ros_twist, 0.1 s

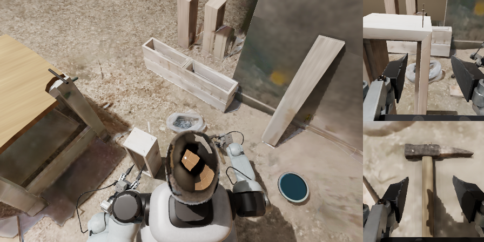R 514 -278 86, 57 14 -81, 25 -97 0, 52. L 216 243 482, 86 -49 -11, -50 -87 0, 51. Camera -106 38 1570, 48 -3 -88, -5 -100 1

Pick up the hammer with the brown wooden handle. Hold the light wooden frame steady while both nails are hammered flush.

right_twist: {linear: {x: 0.001, y: 0.002, z: 0.004}, angular: {x: 0.00, y: 0.00, z: 0.00}}
right_gripper: {position: 0.051}
left_twist: {linear: {x: 0.000, y: 0.000, z: 0.000}, angular: {x: 0.00, y: 0.00, z: 0.00}}
left_gripper: {position: 0.051}
